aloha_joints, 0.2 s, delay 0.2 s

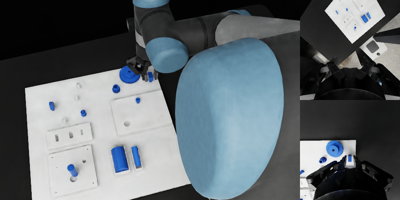R joints -183 -57 98 -130 -90 0, 633 -152 37, -1 0 -100, -6 -100 0, 24. L joints -205 -117 116 -88 -89 18, 326 249 324, 1 1 -100, -69 -73 -2, 85. Camera 149 6 757, 48 -16 -86, -30 -95 1
[-3.580, -2.050, 2.016, -1.537, -1.556, 0.320, 1.00, -3.197, -1.003, 1.706, -2.266, -1.572, 0.006, 0.28]

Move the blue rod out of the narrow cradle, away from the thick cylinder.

[-3.580, -2.050, 2.016, -1.537, -1.556, 0.320, 1.00, -3.197, -1.049, 1.682, -2.199, -1.572, 0.007, 0.29]
